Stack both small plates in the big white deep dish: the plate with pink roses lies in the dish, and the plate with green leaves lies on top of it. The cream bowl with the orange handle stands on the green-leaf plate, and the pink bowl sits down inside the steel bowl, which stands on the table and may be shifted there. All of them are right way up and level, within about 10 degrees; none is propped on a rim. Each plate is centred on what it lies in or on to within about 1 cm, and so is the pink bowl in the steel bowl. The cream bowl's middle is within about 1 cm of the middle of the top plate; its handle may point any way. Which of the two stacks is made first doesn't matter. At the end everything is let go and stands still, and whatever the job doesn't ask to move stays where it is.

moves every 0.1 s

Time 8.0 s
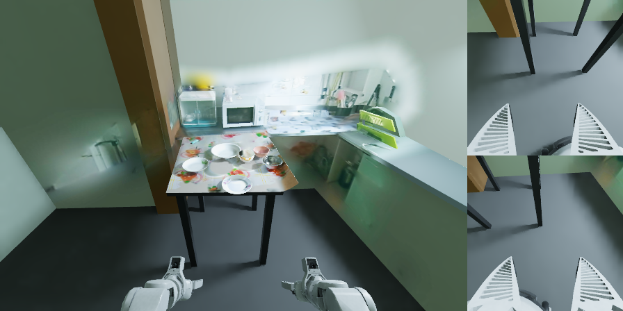C530 R565714350504587549600497496119e551609232 L450712350498586551600502501119e439609232 E500530

R502491509501500501495 L507492498499499496495 B500500502 E500499
R504483518501501502495 L514484495499498491495
R508469533502502504486 L524472491498497484485
R509460544503502505489 L531465487497496480488
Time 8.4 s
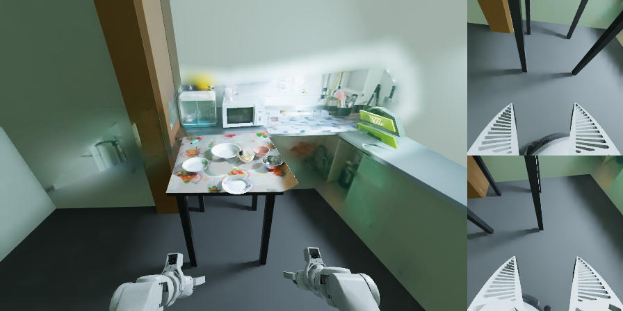C530 R567706358502586551600501495105e553609238 L456703348510586550599486504104e440609229 E500530

R510453551504503505483 L536458486497495477480
R510451552505503506489 L540455485497495476487
R509449554505502506483 L541454485496495475480
R510450553504502505489 L542454486496495475488
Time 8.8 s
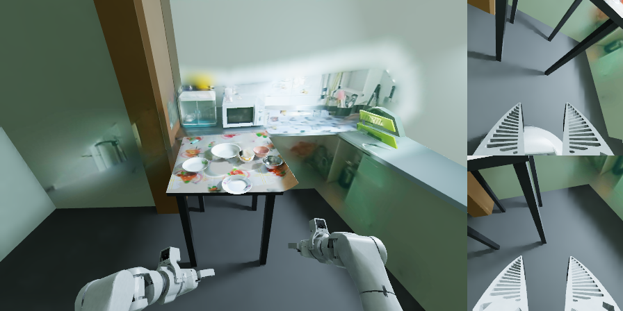C530 R571687378498583555599508491081e555608253 L472685343536580548588454512076e442609226 E500530

R510450553504503506483 L537455486496495476480
R510449554504503506489 L538450482495494474487e470492483
R510449554504502506483 L544443477494494469480e480492480
R510448554505502506489 L547436476494493466488e492493478
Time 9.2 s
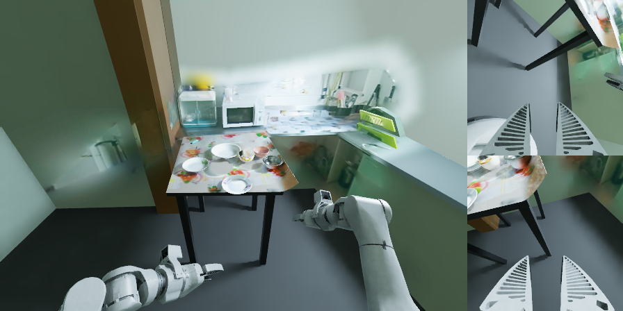C530 R576669398493580559598517488058e558603272 L484671339553570547572433518047e437607222 E500530

R511449553505503506483 L545437478494493467483e499494477
R510449553504503506489 L541442479495493469490e501493476
R508451549504502505485 L529458484496494477491e497493479
R508453546504502505491 L514482489496496488500
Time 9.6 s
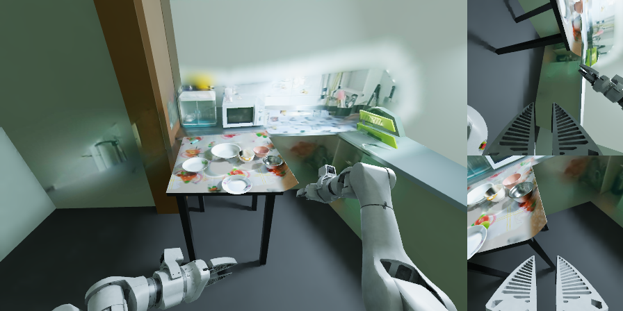C530 R580651417490576564596524486036e561593289 L497652333571551548544414527031e435605215 E500530

R506465534503501504491 L506495495498499495500
R504473526503501503500 L502500499e482495496
R503486514 L500501500e482495497
R501493506 L496503498
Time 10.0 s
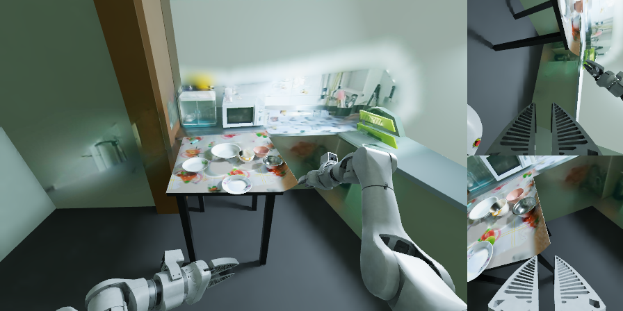C530 R581643425489574566595527486029e563587297 L499651332572550548541413528030e432604214 E500530

R501498501
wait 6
B505501500
B510502500
B515503500
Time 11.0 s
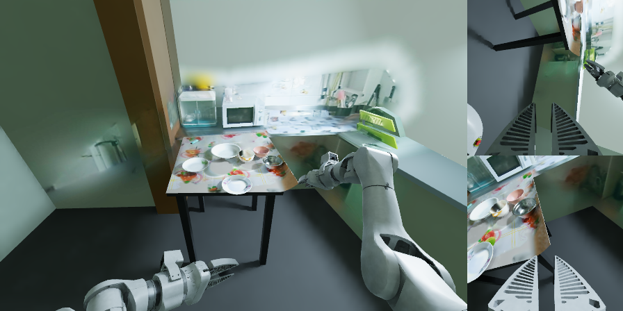C530 R582643425488574566595528485029e563587297 L498651332572550548541413528030e431604214 E500530

B519503500
B520504500
B521505500
B521506500
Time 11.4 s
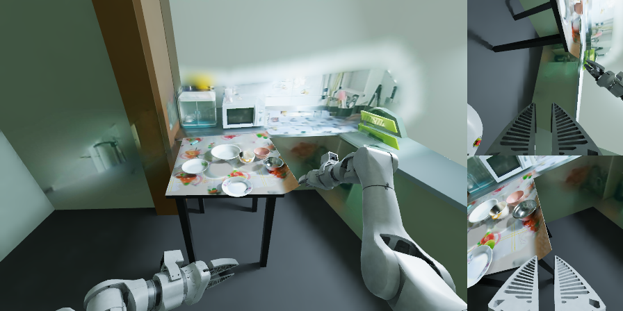C530 R581645427487574566595528487029e565589298 L499653332571550550540413529030e435606212 E500530

B521506500
B521506500
B521506500
B521506500
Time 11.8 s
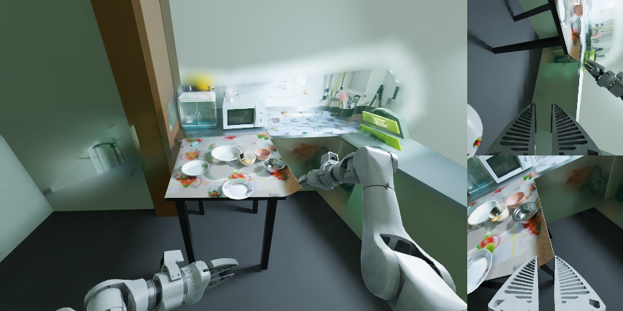C531 R580644425489574566595528485029e560588297 L496652332573550548541413528030e428605215 E500530

B521506500
B521506500
B521506500
B521506500
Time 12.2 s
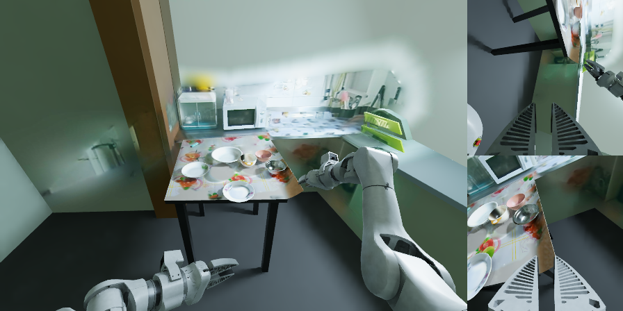C531 R584645426488574566595528486029e566590298 L501654333572550548541413528030e434606214 E500530

B521506500
B521506500
B521506500
B521506500
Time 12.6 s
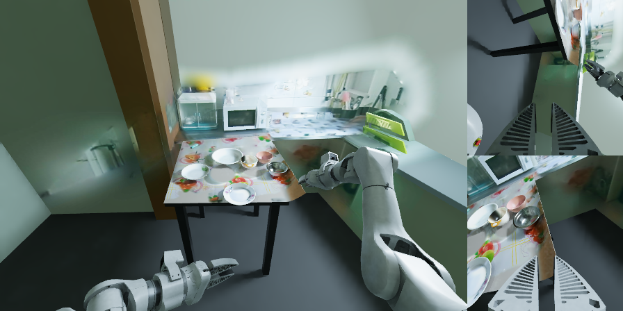C531 R581643426488574566595528486029e563587298 L498651333572550548541413528030e431604214 E500530

B521506500
B521505500
B521505500
B521505500
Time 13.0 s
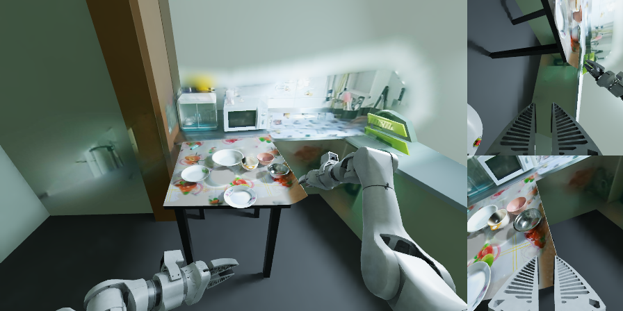C531 R582644424489574566595528485029e563588296 L499652331572550548541413528030e431605213 E500530

B521506500
B521506500
B521506500
B521506500
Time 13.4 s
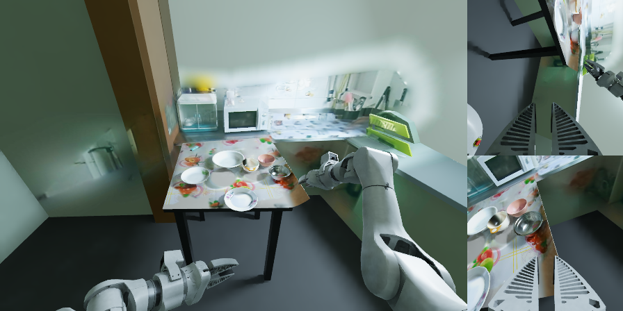C531 R581646424488574566595528486029e563590296 L498654331572550548541413528030e432607212 E500530

B521506500
B521506500
B521506500
B521506500
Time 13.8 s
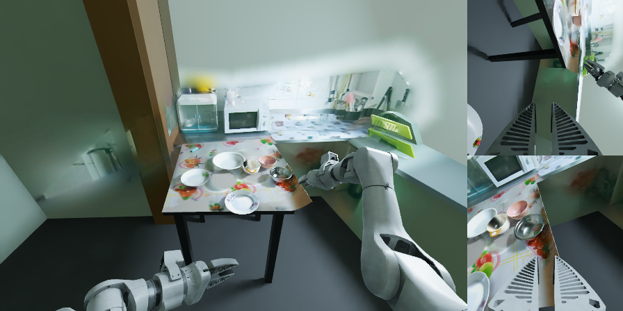C531 R582645426488574566595528486029e564589297 L499653332572550549541413528030e432606213 E500530

B521506500
B521506500
B521506500
B521506500
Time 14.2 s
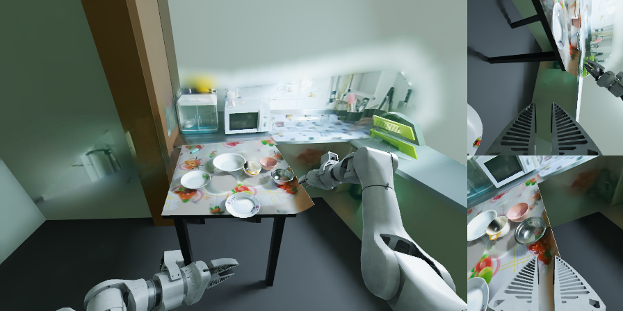C530 R581642428488574566595528486029e563586299 L498650334572550549541413528030e432603215 E500530

B521506500
B521506500
B521506500
B521506500
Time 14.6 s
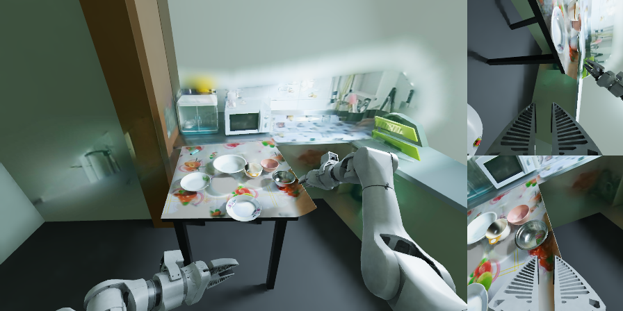C531 R584641425489574566595528485029e565585297 L500650332572550548541413528030e433602214 E500530

B521506500
B521506500
B521506500
B521506500
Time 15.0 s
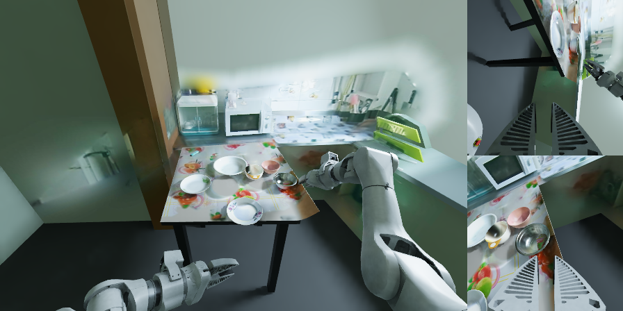C531 R584645424488574566595528486029e565589296 L500654331572550548541413528030e434606212 E500530

B521505500
B521505500
B521505500
B521506500
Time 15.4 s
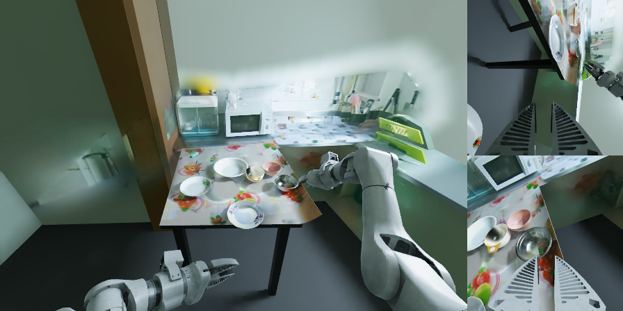C530 R587642424488574566595528486029e569586295 L504651330572550548541413528030e437603212 E500530

B521506500
B521506500
B521506500
B521506500
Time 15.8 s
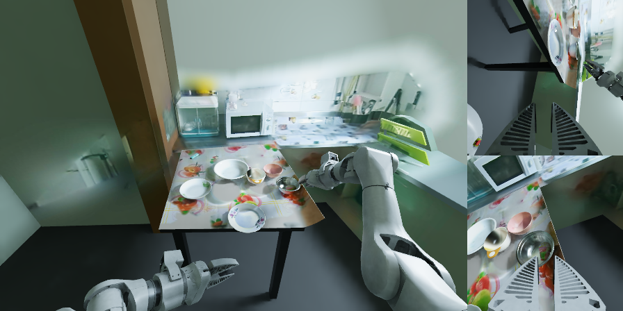C531 R581643427488574566595528486029e563588299 L498652333572550549541413528030e432604215 E500530

B521506500
B521506500
B521506500
B521506500
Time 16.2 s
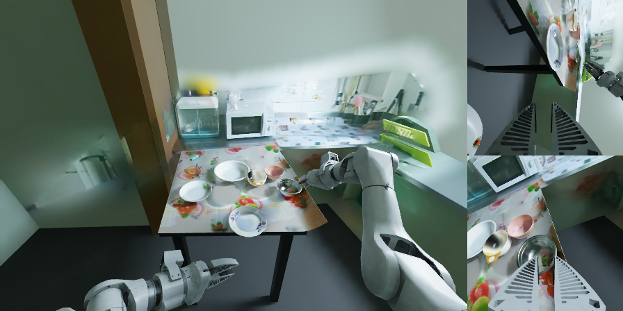C530 R582644426488574566595528486029e564588298 L499652333572550548541413528030e433605214 E500530

B521506500
B521506500
B521506500
B521506500
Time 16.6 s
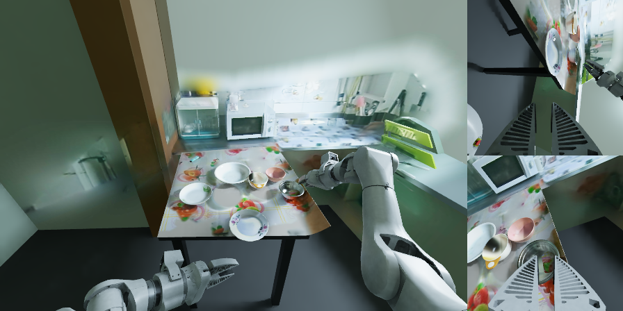C531 R579642425488574566595528486029e562587297 L497651331572550549541413528030e431603212 E500530

B521506500
B521506500
B521506500
B521506500
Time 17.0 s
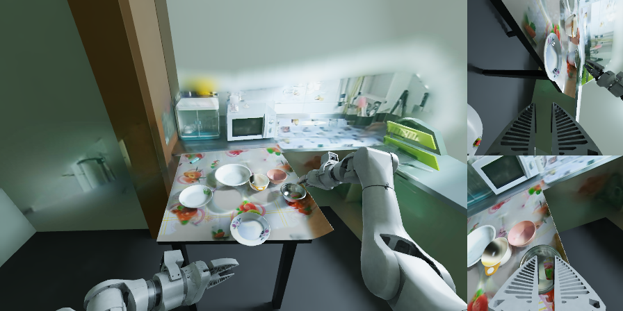C530 R582641427489574566595528485029e563586298 L498650334572550548541413528030e431602216 E500530

B521506500
B521506500
B521505500
B521505500
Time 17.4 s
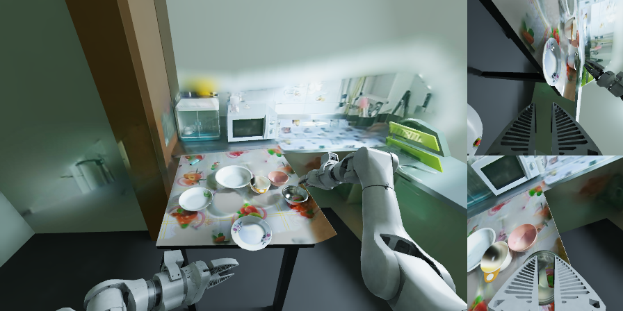C531 R585641426488574566595528485029e566585298 L501649333572550548541413528030e434602215 E500530

B522505500
B522506500
B521506500
B521506500
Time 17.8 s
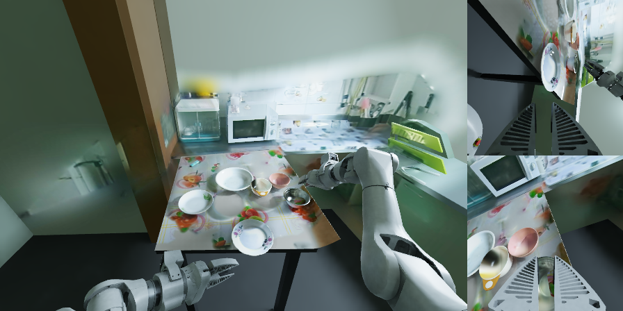C531 R583640426489574566595528485029e564584297 L499648333572550548541413528030e431601215 E500530

B521506500
B521506500
B521506500
B521506500
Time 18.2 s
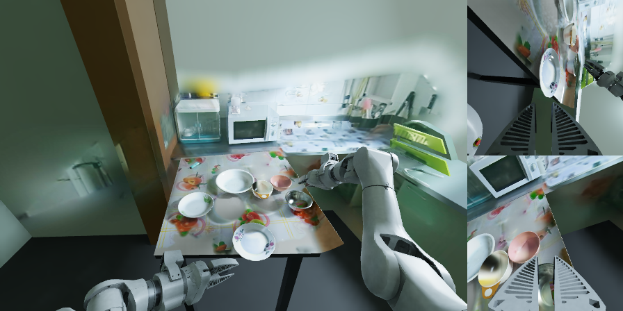C531 R584643427489574566595528485029e564588298 L500652334573550547541413528030e431604216 E500530

B521506500
B521506500
B521506500
B521506500
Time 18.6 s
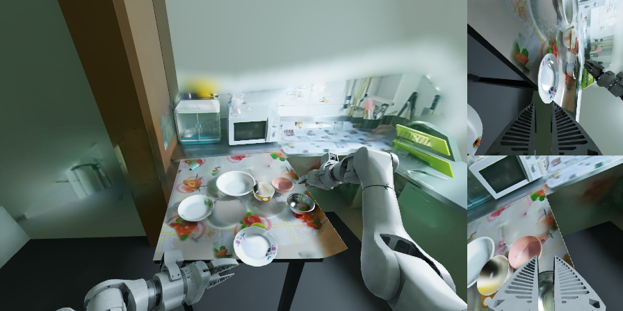C531 R580642428488574566595528486029e563587300 L497651334572550549541413528030e432603215 E500530

B521506500
B521506500
B521506500
B521506500
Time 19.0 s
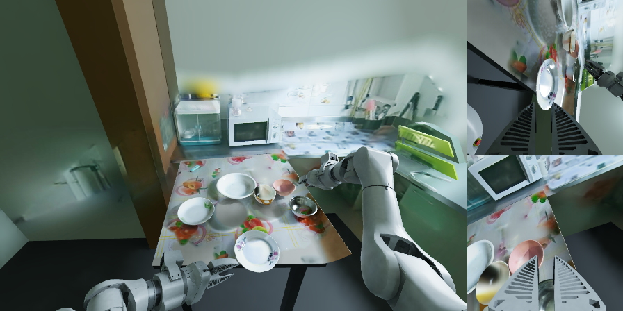C531 R582641427488574566595528486029e564585298 L499650334572550548541413528030e432602215 E500530

B516505500
B511504500
B507503500
hold
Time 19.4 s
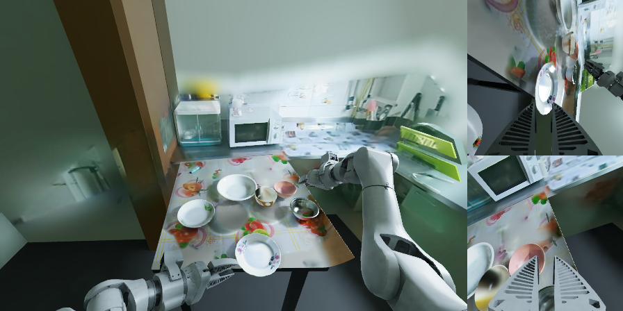C530 R581640427488574566595528486029e563584299 L498649334572550549541413528030e432601215 E500530

hold
hold
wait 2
L503508505
L505516510
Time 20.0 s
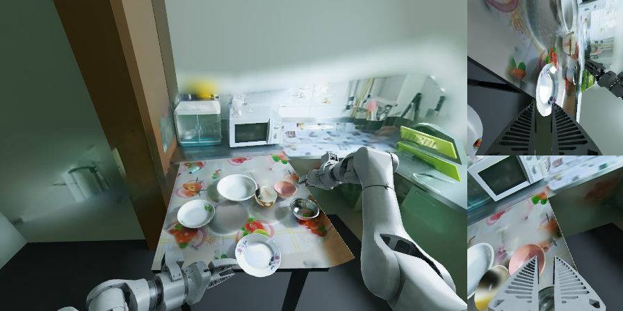C530 R581640427488574566595528486029e563584299 L498651335572550549541413528030e431601216 E500530

L508522513e488501513
L510523515e483499515
L506520514
L509512514
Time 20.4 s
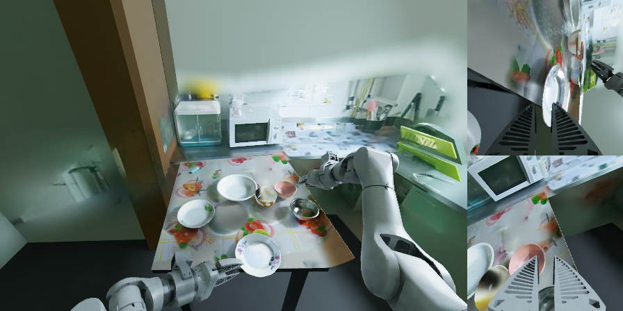C530 R581640427488574566595528486029e563584299 L503658340572550548541413528030e428602221 E500530

L511505513
L512502512e497501510
L511501510e495500508
L507502509
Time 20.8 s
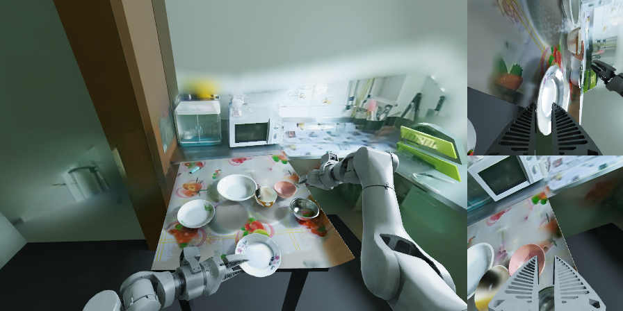C530 R581640427488574566595528486029e563584299 L508659343572549548541413528030e428603225 E500530

L503503505500499501494
L500503502500499501494
L499504500500500500483
L499505499500500500486
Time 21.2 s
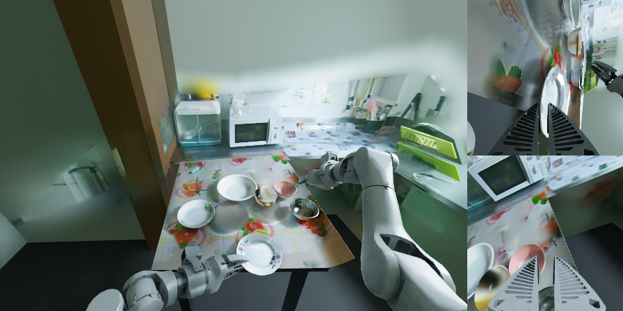C530 R581640427488574566595528486029e563584299 L508660344572550549541413528011e428603226 E500530

L499505499500500500486
L500502499500500500494
L499504499499500501495
L499504499499500501495
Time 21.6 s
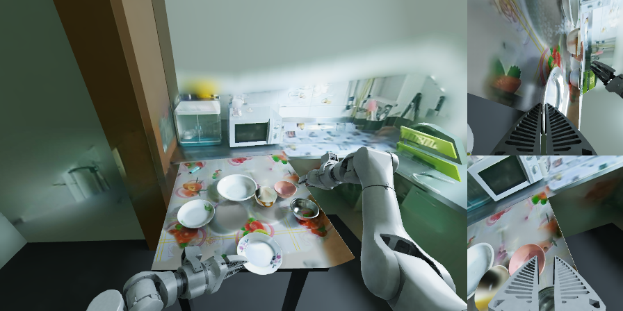C530 R581640427488574566595528486029e563584299 L508659345572549549540413528006e428603226 E500530

L499504498499500501495e496499501
L499504498e495499501
L498504499
L498504499
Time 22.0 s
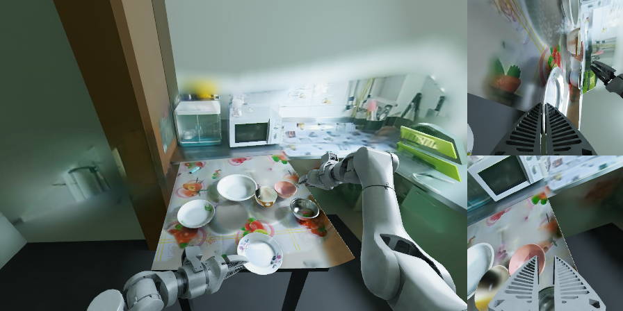C530 R581640427488574566595528486029e563584299 L509659345572549549540413528006e427603226 E500530

L498504499
L498504499
L498504499
L498504499
L499504499
L499504499
L498504499
L499492499
L499481499
L498466506500499500495
L499456513501498500500
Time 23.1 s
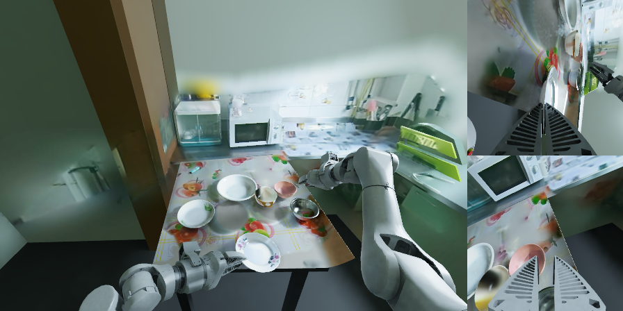C530 R581640427488574566595528486029e563584299 L507653345570552549542414530003e428603226 E500530

L498449532502495499500
L496447549502492498500
L493461564501491498500
L493474570501491499498
